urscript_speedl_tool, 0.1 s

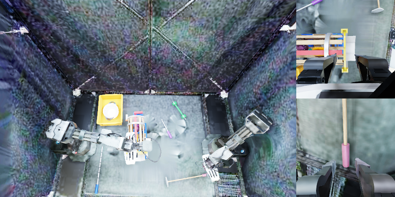R 362 1179 62, 11 96 -24, -16 26 95, 32. L -76 951 159, 23 97 2, 5 1 -100, 35. Camera 1236, -1 89 45, 100 1 0

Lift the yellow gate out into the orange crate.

speedl(in_tool([0.000, 0.000, 0.000, 0.00, 0.00, 0.00]), a=5) # right
rq_move(129) # right
speedl(in_tool([-0.018, -0.001, 0.081, -0.04, -0.04, -0.01]), a=5) # left
rq_move(113) # left
